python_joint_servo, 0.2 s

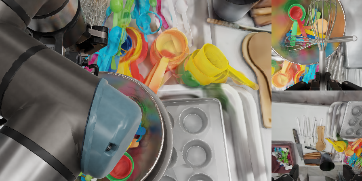R joints 45 -127 109 -94 -70 -42, 374 -360 423, 49 0 -87, -2 100 -1, 88. L joints 54 -80 87 -101 -88 -30, 550 76 270, 8 0 -100, 10 99 1, 14. Camera 278 -19 864, 32 -1 -95, -6 -100 -1
right.servo_j([0.788, -2.213, 1.909, -1.642, -1.216, -0.736])
right.gripper.move(0.088)
left.servo_j([0.937, -1.400, 1.527, -1.764, -1.532, -0.528])
left.gripper.move(0.014)

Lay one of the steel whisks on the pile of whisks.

left.servo_j([0.945, -1.390, 1.508, -1.750, -1.539, -0.519])
left.gripper.move(0.000)
